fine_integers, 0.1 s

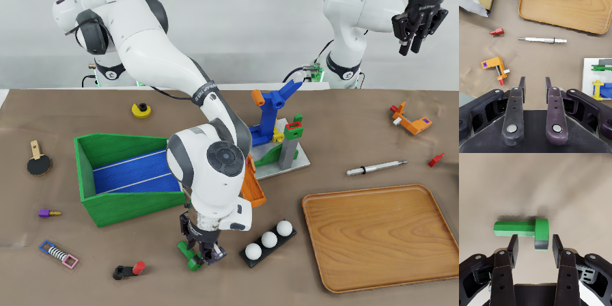R 724 -97 48, 15 -19 -97, 77 64 -1, 45. L 331 420 341, 21 6 -98, 30 -95 1, 29. Camera 1030 -45 896, -58 3 -82, 2 100 2
72441,-9658,4787,12403,26424,-1668,4452,33129,42040,34097,-30587,-4691,-3425,2909

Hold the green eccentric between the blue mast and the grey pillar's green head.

73288,-9463,4282,12493,26194,-1435,4414,33129,42027,34104,-30574,-4690,-3436,2931
